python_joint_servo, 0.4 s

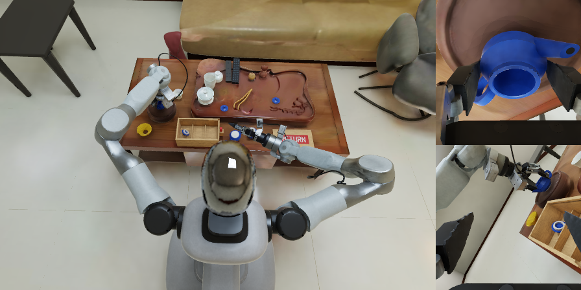R joints -130 -27 72 115 140 6 -38, 467 -21 209, 41 91 4, 48 -18 -86, 85. L joints 125 55 -80 -63 -4 -19 67, 663 370 86, 23 22 -95, -71 71 -1, 62. Camera -157 22 1176, 47 1 -88, 4 -100 1
right.servo_j([-2.265, -0.475, 1.252, 2.002, 2.442, 0.105, -0.659])
right.gripper.move(0.085)
left.servo_j([2.187, 0.959, -1.398, -1.097, -0.063, -0.340, 1.171])
left.gripper.move(0.062)

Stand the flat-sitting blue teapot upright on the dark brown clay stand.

left.servo_j([2.195, 0.964, -1.389, -1.095, -0.058, -0.325, 1.162])
left.gripper.move(0.075)
